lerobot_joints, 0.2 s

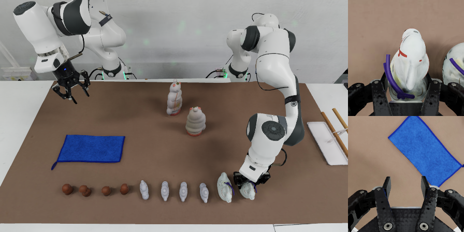R joints 5 -22 -8 -130 9 119 -51, 487 -407 261, 18 19 -97, 71 -71 -1, 54. L joints -14 43 -5 -75 8 130 -16, 782 285 34, 20 2 -98, 2 -100 -1, 57. Camera 1036 -40 875, -59 2 -80, 1 100 2
{"right_j1.pos": 4.9, "right_j2.pos": -22.0, "right_j3.pos": -8.5, "right_j4.pos": -129.9, "right_j5.pos": 9.3, "right_j6.pos": 118.8, "right_j7.pos": -50.5, "right_grip.pos": 61, "left_j1.pos": -13.7, "left_j2.pos": 43.1, "left_j3.pos": -4.7, "left_j4.pos": -74.6, "left_j5.pos": 8.4, "left_j6.pos": 129.7, "left_j7.pos": -16.4, "left_grip.pos": 65}

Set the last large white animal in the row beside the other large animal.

{"right_j1.pos": 4.9, "right_j2.pos": -22.0, "right_j3.pos": -8.5, "right_j4.pos": -129.9, "right_j5.pos": 9.3, "right_j6.pos": 118.8, "right_j7.pos": -50.5, "right_grip.pos": 62, "left_j1.pos": -13.3, "left_j2.pos": 44.7, "left_j3.pos": -5.0, "left_j4.pos": -72.2, "left_j5.pos": 7.6, "left_j6.pos": 129.1, "left_j7.pos": -14.3, "left_grip.pos": 19}
